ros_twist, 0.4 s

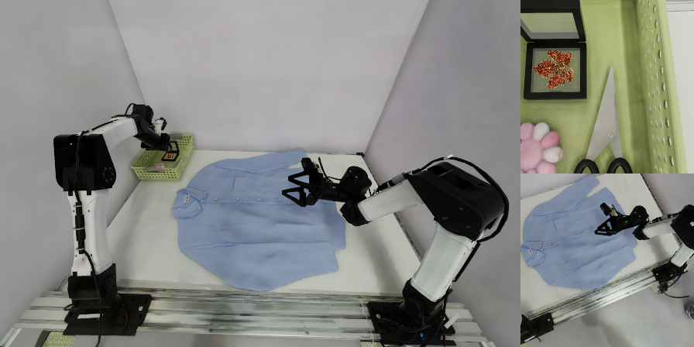R 281 -81 208, 4 99 9, -32 -8 95, 93. L 584 433 130, 60 -4 -80, -5 -100 2, 45. Camera -172 4 652, 75 1 -66, 2 -100 2

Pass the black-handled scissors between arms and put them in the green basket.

right_twist: {linear: {x: 0.000, y: 0.000, z: 0.000}, angular: {x: 0.00, y: 0.00, z: 0.00}}
right_gripper: {position: 0.094}
left_twist: {linear: {x: -0.054, y: 0.014, z: 0.052}, angular: {x: -0.01, y: -0.06, z: 0.05}}
left_gripper: {position: 0.046}
